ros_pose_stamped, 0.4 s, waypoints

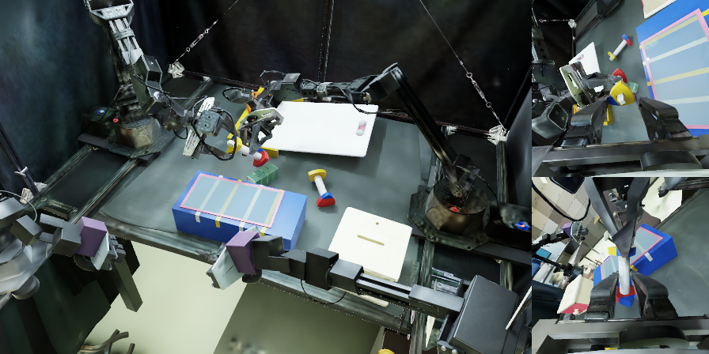R -73 59 140, -96 0 -28, 18 76 -62, 20. L -95 95 170, 41 -63 -66, -83 5 -56, 48. Camera -799 -279 800, 68 27 -68, 37 -93 0
right_pose: {position: {x: -0.0726, y: 0.0589, z: 0.1403}, orientation: {x: -0.275, y: -0.750, z: 0.207, w: 0.565}}
right_gripper: {position: 0.0197}
left_pose: {position: {x: -0.0947, y: 0.0950, z: 0.1700}, orientation: {x: 0.554, y: -0.723, z: 0.411, w: 0.031}}
left_gripper: {position: 0.0484}

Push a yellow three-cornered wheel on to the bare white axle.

right_pose: {position: {x: -0.0730, y: 0.0611, z: 0.1433}, orientation: {x: -0.277, y: -0.746, z: 0.203, w: 0.571}}
right_gripper: {position: 0.0000}
left_pose: {position: {x: -0.0942, y: 0.0965, z: 0.1731}, orientation: {x: 0.555, y: -0.722, z: 0.412, w: 0.030}}
left_gripper: {position: 0.0046}
